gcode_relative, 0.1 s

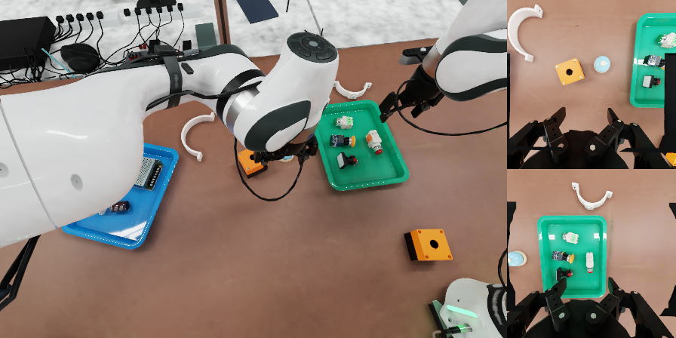R 502 -455 168, 0 -3 -100, 1 -100 3, 89. L 405 -99 166, -1 0 -100, 0 -100 0, 89. Camera 144 10 723, 42 -5 -91, -14 -99 -1

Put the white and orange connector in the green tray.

T1 G91 G1 X0.0 Y-0.2 Z-0.9
T2 G91 G1 X0.0 Y0.0 Z0.0 A0.0 B0.0 C0.0 S89.3
